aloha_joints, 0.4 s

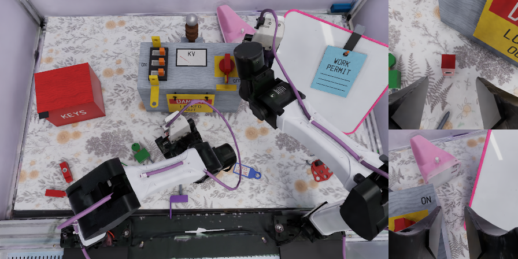R joints 32 95 74 -7 43 20, 447 -150 237, 91 -24 -34, -25 -97 1, 29. L joints -64 111 71 -59 -66 -102, 271 79 88, 79 46 -41, 52 -85 4, 56. Camera 22 27 893, 31 -1 -95, -3 -100 0
[-1.114, 1.946, 1.246, -1.026, -1.147, -1.784, 0.64, 0.560, 1.665, 1.299, -0.126, 0.757, 0.344, 0.33]

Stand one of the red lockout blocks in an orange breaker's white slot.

[-1.112, 1.948, 1.247, -1.072, -1.199, -1.789, 0.64, 0.560, 1.665, 1.299, -0.126, 0.757, 0.344, 0.34]
